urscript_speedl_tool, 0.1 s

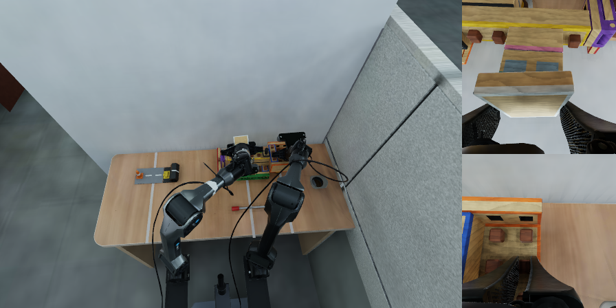R 259 917 616, -1 86 50, 100 -2 6, 13. L 48 825 599, 2 60 80, -99 11 -5, 63. Camera 1026, 0 83 56, 100 0 0

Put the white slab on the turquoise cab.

speedl(in_tool([-0.001, -0.018, 0.009, 0.10, -0.09, -0.07]), a=5) # right
rq_move(255) # right
speedl(in_tool([-0.001, -0.010, 0.008, -0.04, 0.04, 0.02]), a=5) # left
rq_move(198) # left
